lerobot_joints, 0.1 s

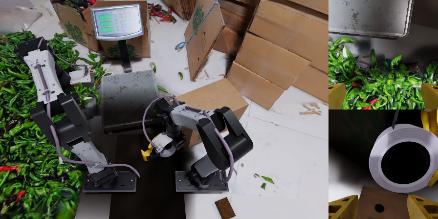R joints 34 82 39 -47 0 -97, 171 -70 117, 0 0 -100, 75 66 0, 49. L joints 29 97 101 -91 12 104, 284 306 322, 16 -15 -98, -95 -28 -11, 77. Camera -190 -34 934, 54 0 -84, 0 -100 0
{"right_j1.pos": 33.8, "right_j2.pos": 82.2, "right_j3.pos": 39.2, "right_j4.pos": -47.0, "right_j5.pos": 0.4, "right_j6.pos": -97.5, "right_grip.pos": 52, "left_j1.pos": 29.3, "left_j2.pos": 96.7, "left_j3.pos": 100.8, "left_j4.pos": -90.6, "left_j5.pos": 12.2, "left_j6.pos": 103.5, "left_grip.pos": 82}

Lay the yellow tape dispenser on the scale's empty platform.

{"right_j1.pos": 34.4, "right_j2.pos": 83.2, "right_j3.pos": 37.1, "right_j4.pos": -45.3, "right_j5.pos": 0.7, "right_j6.pos": -97.8, "right_grip.pos": 52, "left_j1.pos": 29.5, "left_j2.pos": 95.0, "left_j3.pos": 100.6, "left_j4.pos": -89.9, "left_j5.pos": 10.7, "left_j6.pos": 104.3, "left_grip.pos": 81}
